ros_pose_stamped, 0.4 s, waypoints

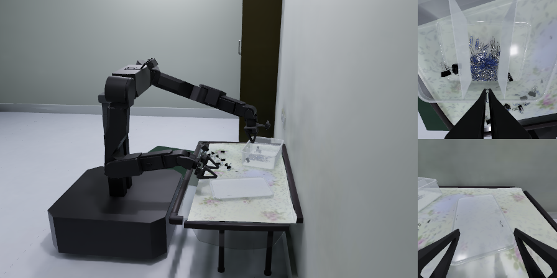R 438 -217 105, 93 1 -37, 2 -100 1, 99. L 604 204 107, 12 -4 -99, -22 -98 1, 6. Camera 598 -1754 828, -12 93 -34, 99 12 0
right_pose: {position: {x: 0.4381, y: -0.2170, z: 0.1047}, orientation: {x: -0.828, y: -0.010, z: -0.561, w: 0.002}}
right_gripper: {position: 0.0992}
left_pose: {position: {x: 0.6037, y: 0.2043, z: 0.1073}, orientation: {x: 0.992, y: -0.109, z: 0.061, w: 0.014}}
left_gripper: {position: 0.0056}

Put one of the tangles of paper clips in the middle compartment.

right_pose: {position: {x: 0.4374, y: -0.2175, z: 0.1019}, orientation: {x: -0.827, y: -0.010, z: -0.561, w: 0.002}}
left_pose: {position: {x: 0.6163, y: 0.2113, z: 0.0696}, orientation: {x: 0.992, y: -0.114, z: 0.049, w: 0.005}}
left_gripper: {position: 0.0014}
